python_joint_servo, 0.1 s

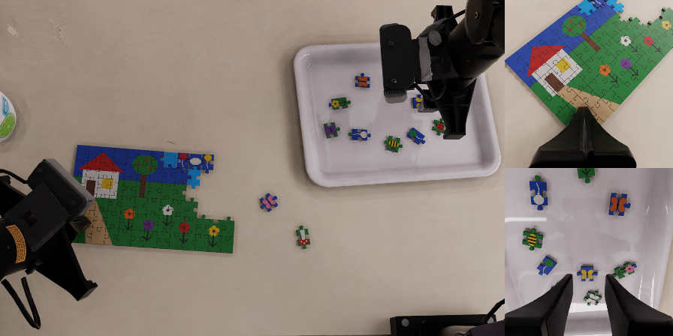R joints 3 115 -62 1 44 -92, 337 -290 37, 2 1 -100, 100 4 2, 33. L joints -50 84 -7 1 -14 -1, 149 136 15, 33 -41 -85, -74 -67 3, 0. Camera -6 4 836, 28 -9 -96, 2 -100 9
right.servo_j([0.045, 2.000, -1.076, 0.010, 0.772, -1.609])
right.gripper.move(0.033)
left.servo_j([-0.874, 1.467, -0.128, 0.017, -0.239, -0.015])
left.gripper.move(0.000)

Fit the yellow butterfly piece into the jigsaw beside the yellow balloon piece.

right.servo_j([0.045, 2.017, -1.075, -0.006, 0.773, -1.605])
left.servo_j([-0.878, 1.471, -0.122, -0.001, -0.214, -0.002])
